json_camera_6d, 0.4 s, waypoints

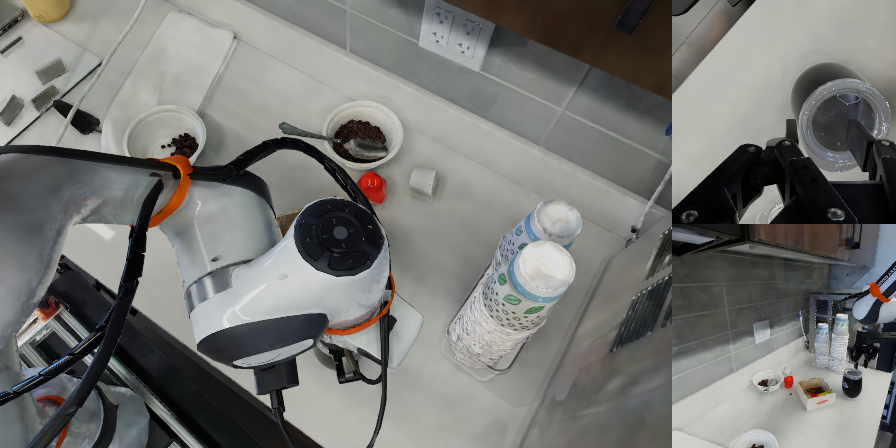R 4 159 702, 0 44 90, -19 -88 44, 38. Camera 852, 0 -45 -89
{"arm": {"position": [0.004, 0.159, 0.702], "rotation": [-0.981, 0.173, -0.084, -0.192, -0.879, 0.436], "gripper": 0.038}}

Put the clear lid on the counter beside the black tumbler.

{"arm": {"position": [0.014, 0.178, 0.723], "rotation": [-0.978, 0.186, -0.089, -0.206, -0.870, 0.448], "gripper": 0.038}}
